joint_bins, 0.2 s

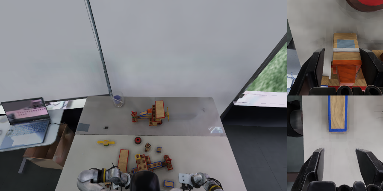R joints -79 -121 124 -23 29 -23 42, 114 -220 52, 5 49 -87, 99 -11 -1, 40. L joints -64 71 -74 -53 100 -59 -9, 137 76 31, 5 -38 -93, 98 18 -2, 43. Camera -67 -1 1086, 65 -1 -76, -3 -100 -2

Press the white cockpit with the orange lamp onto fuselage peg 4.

128 128 128 128 128 128 128 124 132 125 125 130 134 129 127 132
